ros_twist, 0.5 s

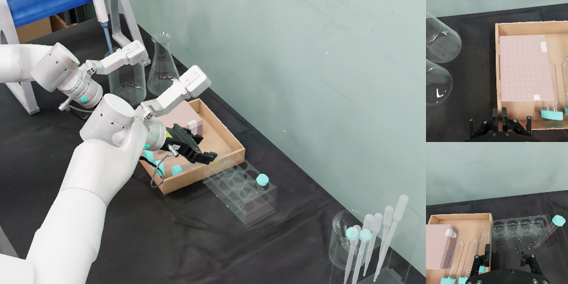R 642 -112 141, 77 1 -64, -7 -99 -10, 45. L 622 134 43, 57 -5 -82, -10 -99 -1, 7. Camera 80 -895 1035, 44 59 -67, 80 -60 0

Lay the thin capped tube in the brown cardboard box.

right_twist: {linear: {x: 0.059, y: -0.204, z: -0.016}, angular: {x: 0.29, y: 0.60, z: 0.12}}
right_gripper: {position: 0.045}
left_twist: {linear: {x: 0.000, y: 0.000, z: 0.000}, angular: {x: 0.00, y: 0.00, z: 0.00}}
left_gripper: {position: 0.000}
